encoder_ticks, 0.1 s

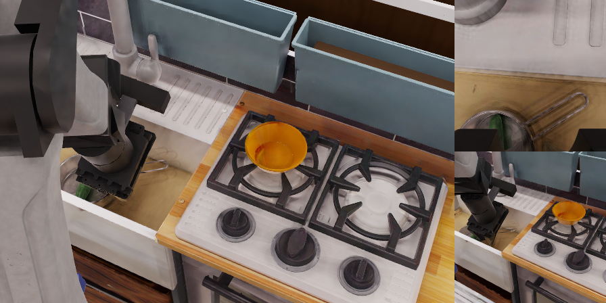R joints 29 115 46 2 3 24, 293 171 -90, 38 15 -91, 9 -99 -13, 27. Camera -44 -174 613, 54 26 -80, 43 -90 0
2374,3356,2576,2075,2078,2327,27

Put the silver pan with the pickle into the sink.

2371,3302,2589,2010,2071,2324,26
